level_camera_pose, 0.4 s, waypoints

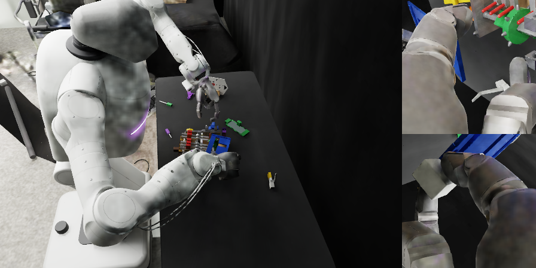R 95 876 693, 2 79 61, -98 -12 18, 13, tips -42 -84 194, -41 -105 195, -24 -78 97, -5 -82 91, 16 -87 80. L 19 879 930, -28 69 -67, 83 52 19, 48, tips -50 67 199, -48 124 199, -25 77 99, -5 79 94, 14 83 85. Camera 1058, 0 73 69, 100 0 0
R524719423502579561402488518013t500500500i500500500m500500500r500500500l500500500 L505720483472569433583552519048t500500500i500500500m500500500r500500500l500500500

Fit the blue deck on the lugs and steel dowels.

R522720436492583555400490500000 L505720482472569433583552519049i500499500
